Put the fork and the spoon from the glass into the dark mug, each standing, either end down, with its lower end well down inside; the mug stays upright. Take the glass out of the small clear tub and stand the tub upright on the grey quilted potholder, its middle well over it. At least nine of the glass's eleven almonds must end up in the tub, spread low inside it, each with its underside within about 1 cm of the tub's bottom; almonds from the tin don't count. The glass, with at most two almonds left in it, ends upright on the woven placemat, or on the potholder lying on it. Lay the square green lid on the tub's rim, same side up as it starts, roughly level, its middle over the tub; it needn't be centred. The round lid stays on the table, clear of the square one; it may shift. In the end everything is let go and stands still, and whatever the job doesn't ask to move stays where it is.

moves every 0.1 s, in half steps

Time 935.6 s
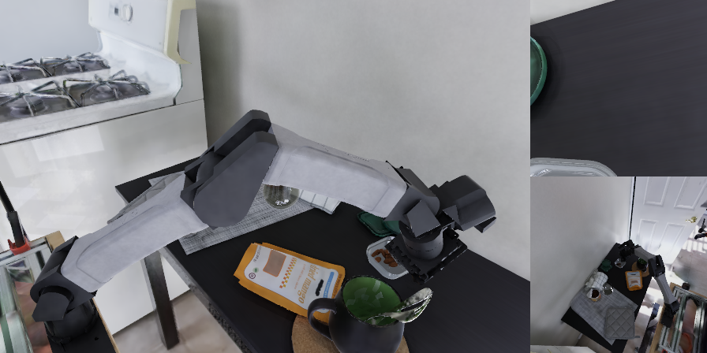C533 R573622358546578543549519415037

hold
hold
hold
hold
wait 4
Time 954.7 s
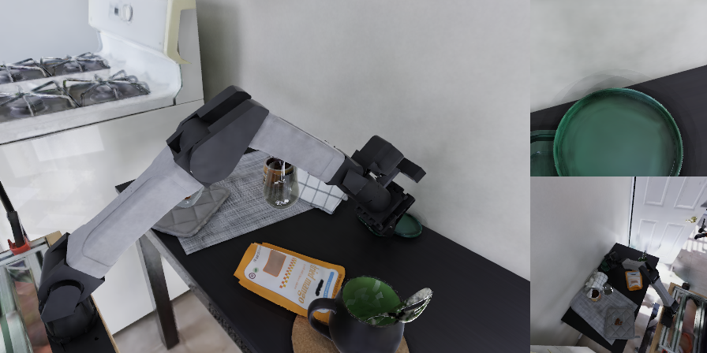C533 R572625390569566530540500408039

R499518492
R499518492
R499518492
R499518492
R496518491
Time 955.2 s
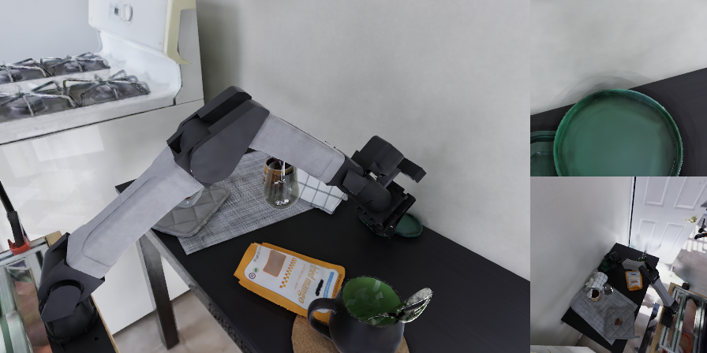C533 R572625390569566530540500408039

R496518491
R494518491
R493518492
R493516492
R493516492
R493516492
R493510492
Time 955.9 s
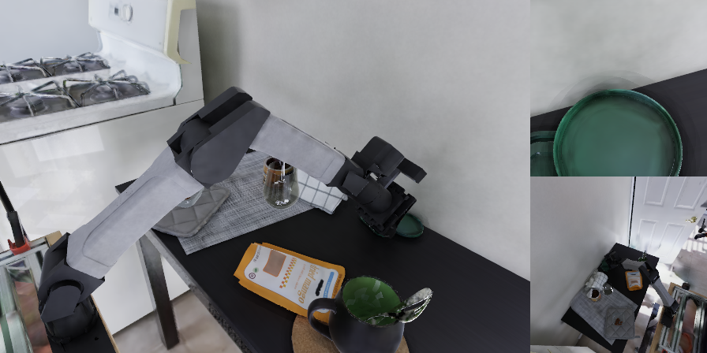C533 R572625390570565530540500408039

R493504492
R493504492498500505468
R493504494497500503468
R493504494497500503482
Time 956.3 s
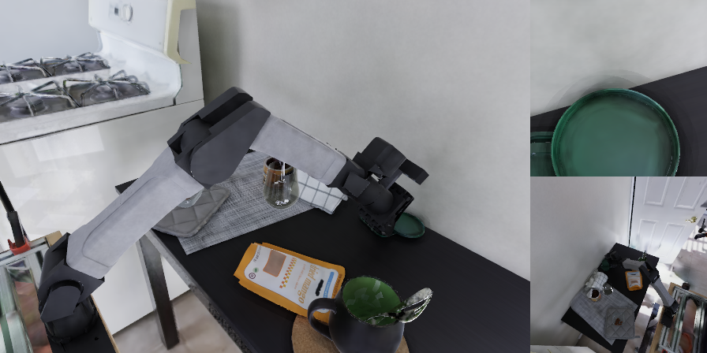C533 R573625389570565530539500408014

R489506500497498503494
R489506500497498503494
R489506500497498503494
R493498505507498508490
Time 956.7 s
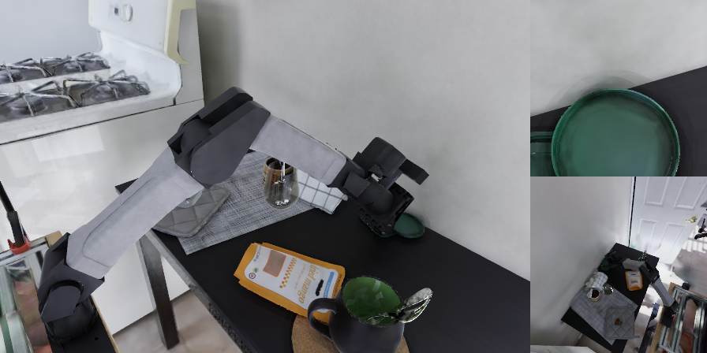C533 R573625389570565530539500408013

R495490509520498512490
R492484507534498517490
R488478507545498521490
R474474506553498524490
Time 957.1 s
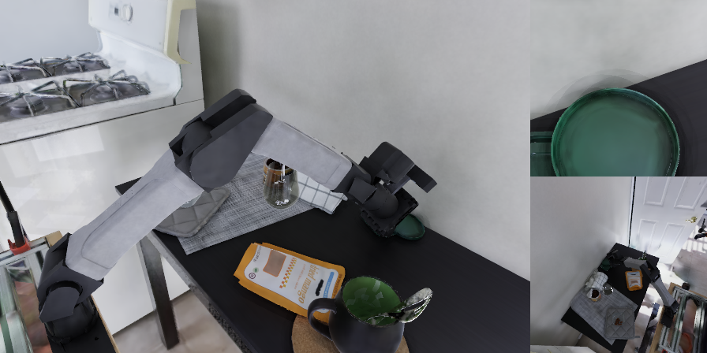C533 R573625388566565536539512408013

R462470506555498526490
R451466506552498523490
R446462510549496521490
R440450517536494514490
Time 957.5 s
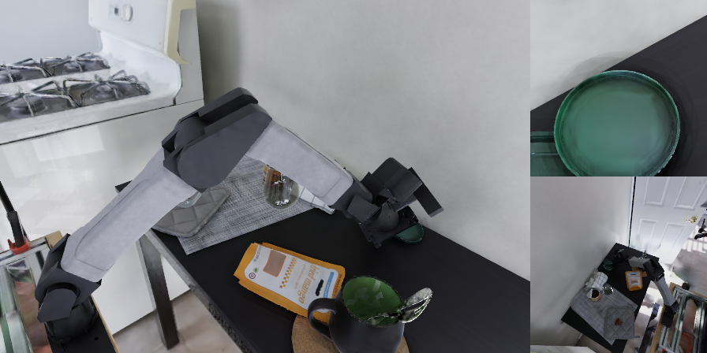C533 R566625384559563550532538414013

R439440524524492508490
R447422525516492502490
R459404522513494495490
R475386523512494491490
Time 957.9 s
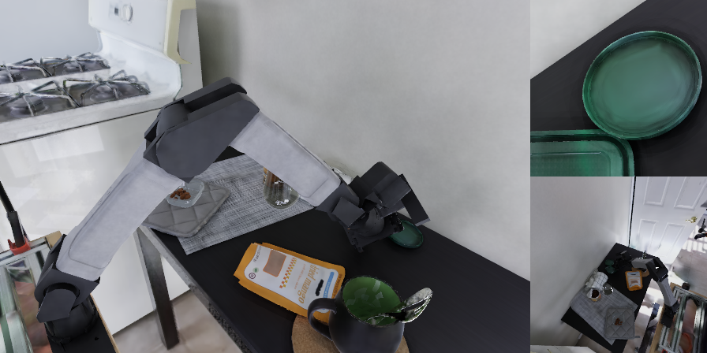C533 R556624382553567552529544415013

R487368527512494487490
R505370530514494482490
R513382533515494479490
R513400533513494480490
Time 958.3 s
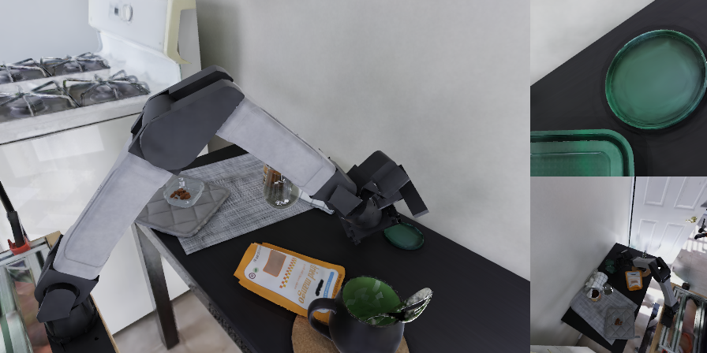C533 R554619382553567552528544415013

R511410532512494482490
R511412532512494482490
R511410532512494482490
R510416531510494483490
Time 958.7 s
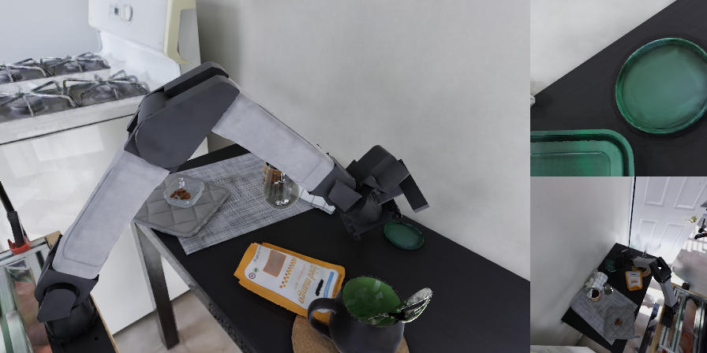C533 R554615383554565554530545416013

R510434526509496486490
R510460515507496491490
R509484505
R509494501
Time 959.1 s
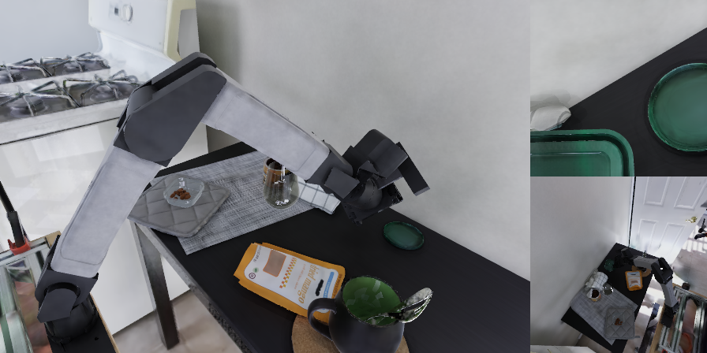C533 R554609386555560558534547418013

R510494498
R510496498
R507498497
R505504496
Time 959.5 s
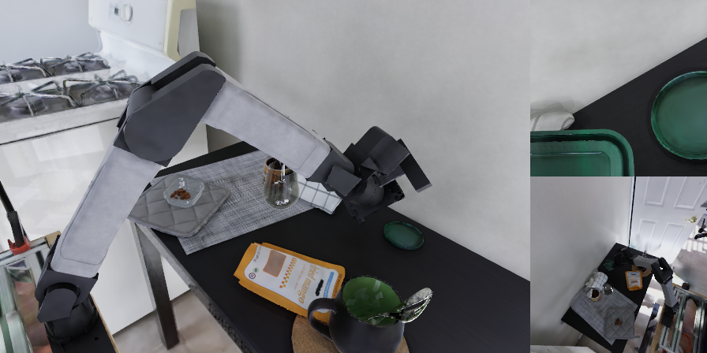C533 R556607387556559558535547419013

R502506495
R501508497
R499508498
R499508498
R499508498
R499508498
R497508499
R498508501
R484498502498498501490
R468490506495494498490
R450478509494488496490
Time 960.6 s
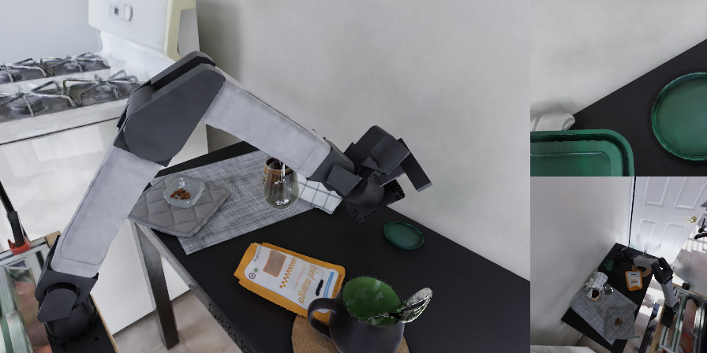C533 R555607387556559558535546419013

R430466513493484494490
R417450520492480490490
R413442524490476487490
R410446523490474487490
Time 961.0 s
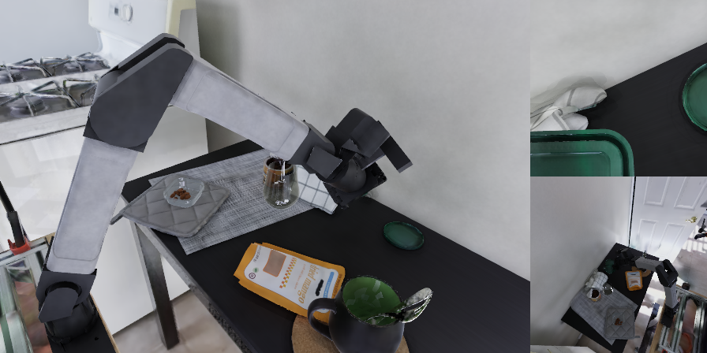C533 R546602389553560560542543420013

R407456520490474487490
R404466518491474488490
R401472517489474489490
R401476517489474489490
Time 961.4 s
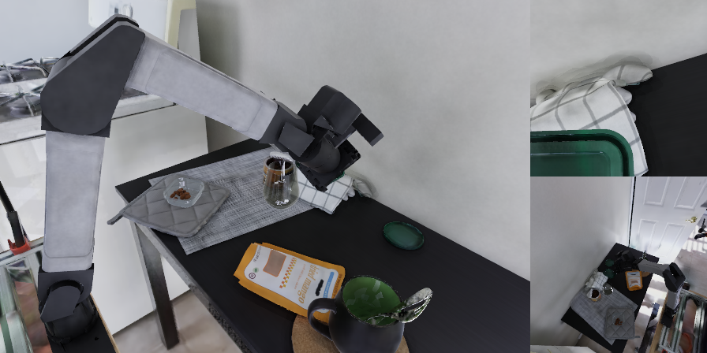C533 R532594393548559565555537425013

R401476517489474487490
R401480515489474487490
R402484513489476487490
R404492512489476487490
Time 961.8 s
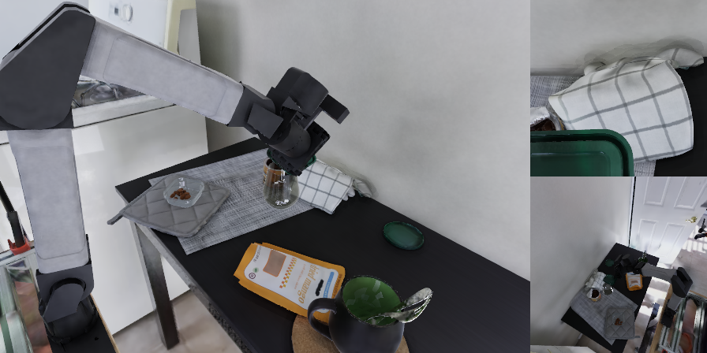C533 R518589398542559569567531433013

R405496510487478488490
R404502508487478488490
R406506507486478486490
R405510505486478486490
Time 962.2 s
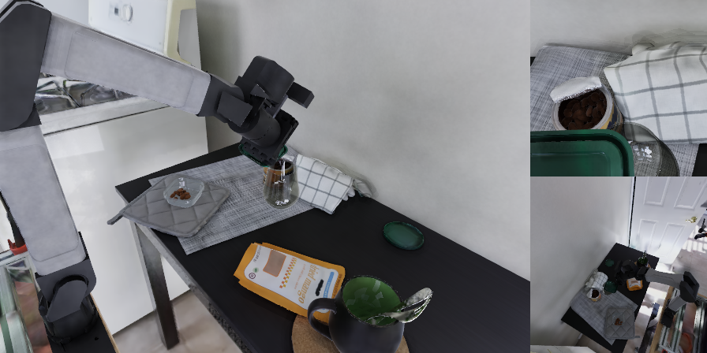C533 R504586402536559572577524441013

R407516504486478486490
R408520502486480486490
R410524501484480487490
R410528501484480487490
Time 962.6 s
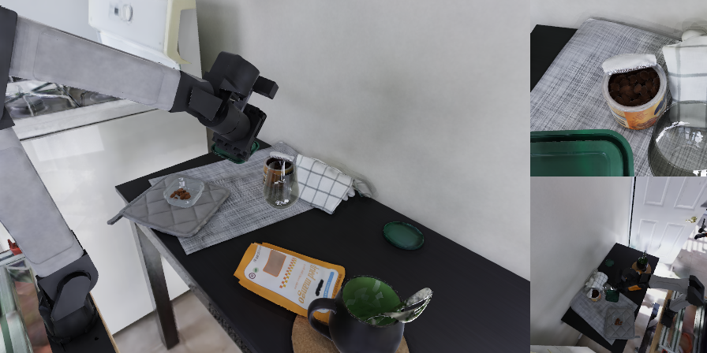C533 R491587405531561574585518450013

R414532500486480486490
R416536499486482486490
R418538498486482486490
R421540501488482485490
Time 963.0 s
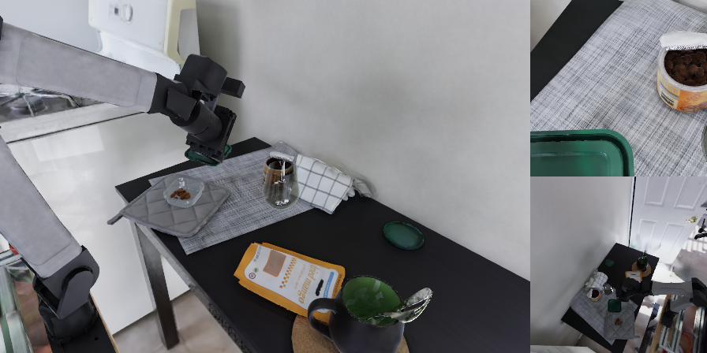C533 R474591409523564574592511462013

R425542500490482485490
R435548498490484485490
R440554496490488487490
R456562492491492488490
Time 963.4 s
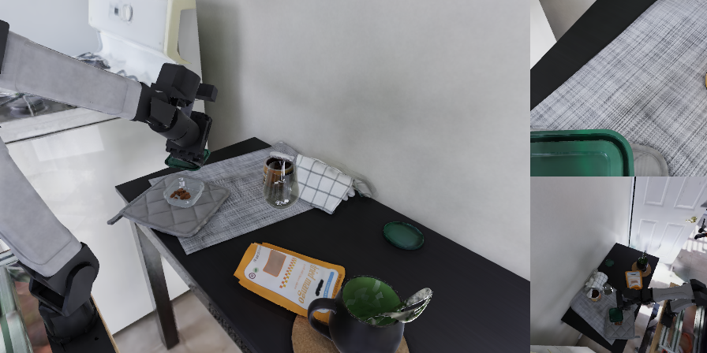C533 R463596412518564574596505473013

R466566485492494490490
R479558480491498493490
R487560479490500495490
R493560481490500495490
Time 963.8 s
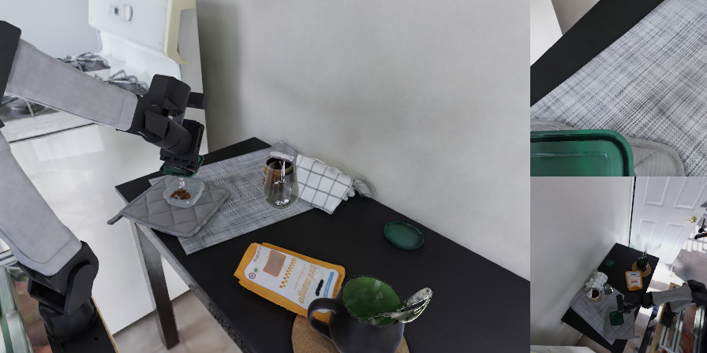C533 R460601413518564575597502474013

R492560480490500497490
R490558476490500497490
R491548478490500497490
R491544478490500497490
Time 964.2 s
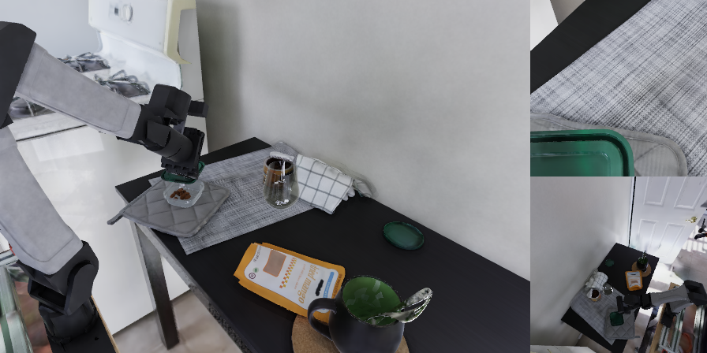C533 R460605412519564574597502474013

R492544480492500497490
R492548480492500497490
R491550478491500499490
R490546476491500499490
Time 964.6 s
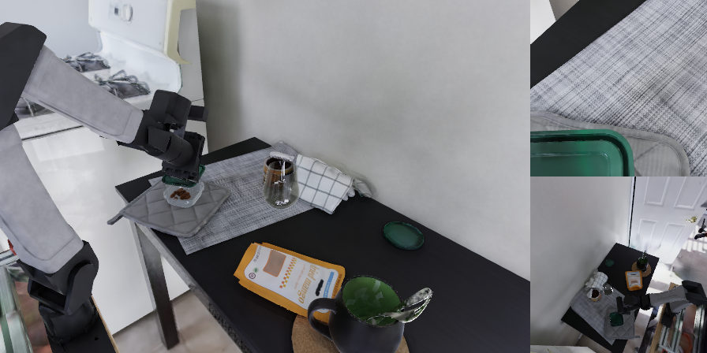C533 R460608413519564574597501474013

R491538478491500499490
R491532478493500498490
R492528480493500498490
R492528480493500498490
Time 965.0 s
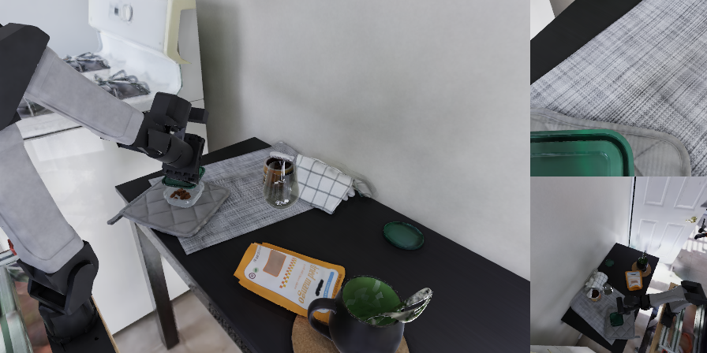C533 R460609412519564574597501474013

R491528478493500498490
R493522481493498498490
R498512490
hold
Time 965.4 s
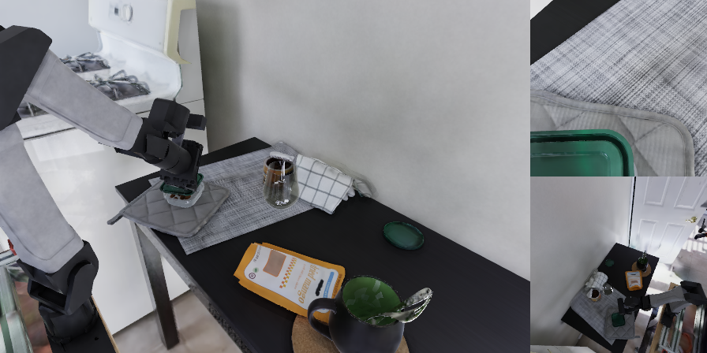C533 R459612410519566572597500474013

hold
hold
hold
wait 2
R500500500500500500514
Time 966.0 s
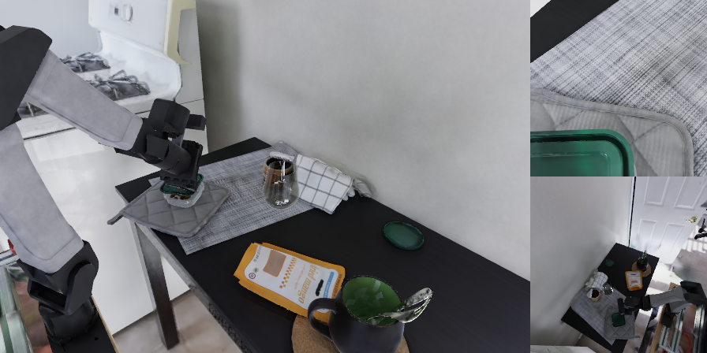C533 R459612410519567572597500475013

R500500500500500500511
R500500500500500500510
hold
hold
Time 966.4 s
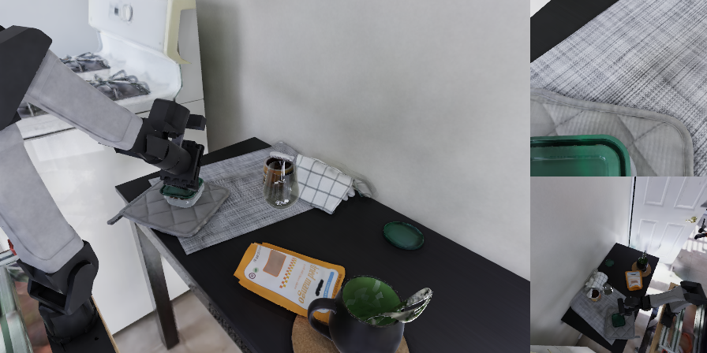C533 R459612410519567572597500475023

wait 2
R501492504
R504484509
R505464517
R509440529
R515408533509502496500
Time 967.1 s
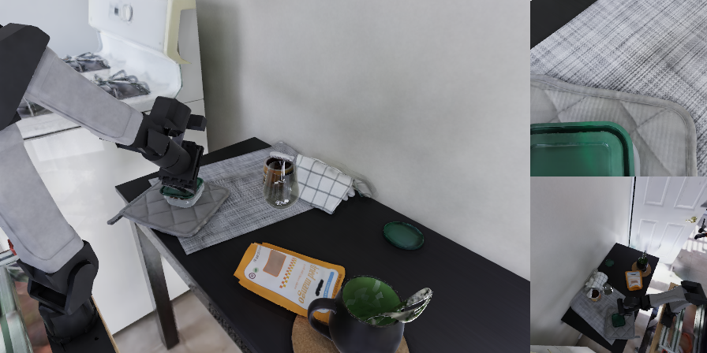C533 R458611409517571568597501475023

R518388529513502495500
R511386506515502494521
R508386493517502493521
R501394476517502493509
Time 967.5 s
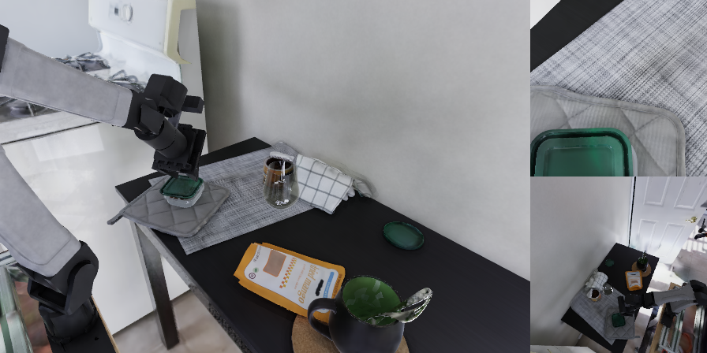C533 R457601406517571568597500475046

R498402468515502494500
R501406463515502494500
R502408461513502495500
R507424480513502495500
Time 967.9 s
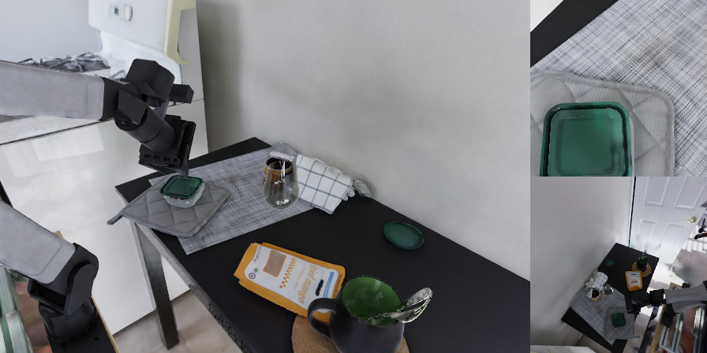C533 R455594397518572567597500474044

R510436503516500496500
R510450513514500497500
R509458512512500497500
R509458512512500497500
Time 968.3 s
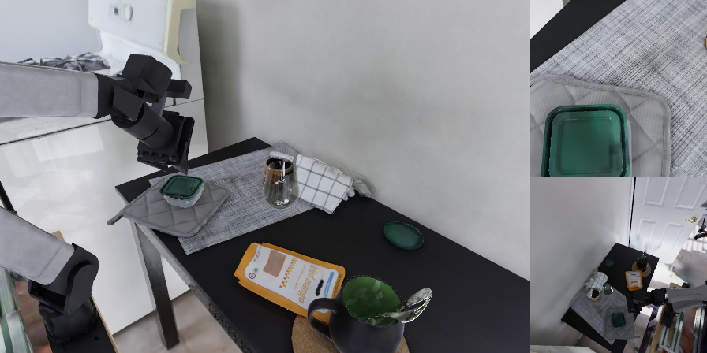C533 R455591397519570569597499474044

R508458510512500497500
R506462509510500498500
R502474506506500500500
R501490502
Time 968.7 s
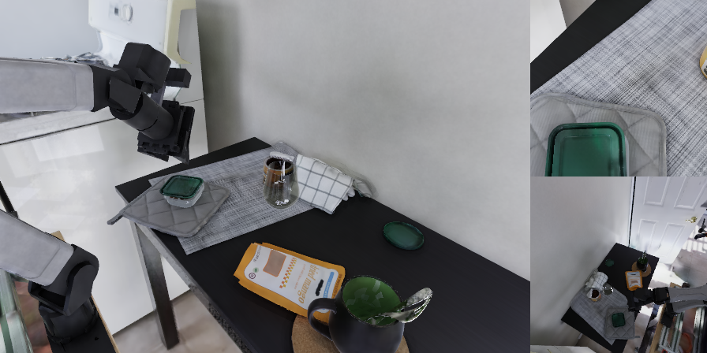C533 R456585398519566572597499475044

hold
hold
hold
hold
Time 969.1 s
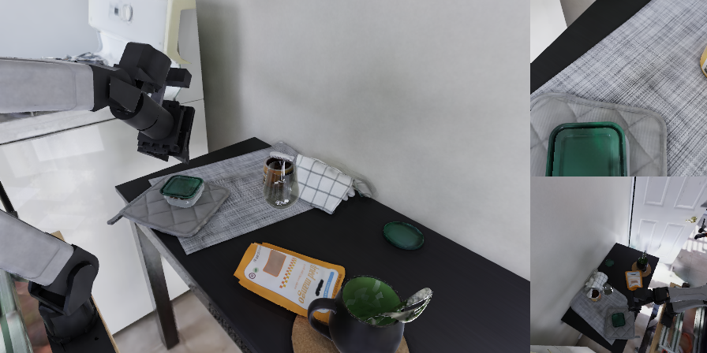C533 R456586398519567572597500475044

hold
hold
hold
hold
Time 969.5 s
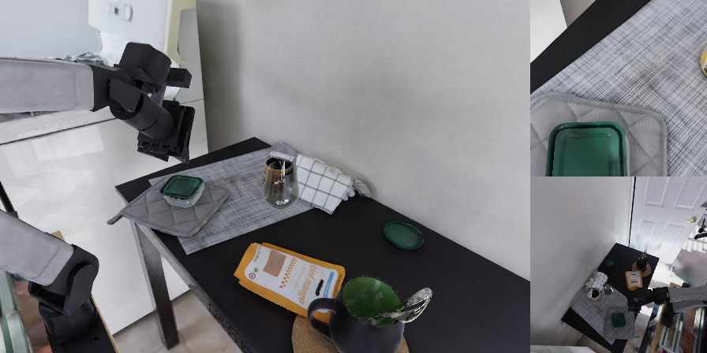C533 R456586398519567572597500475044

hold
hold
hold
hold
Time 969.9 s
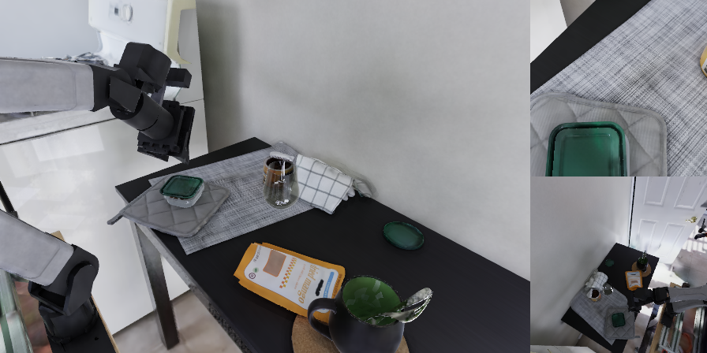C533 R456586398519567572597500475044

done
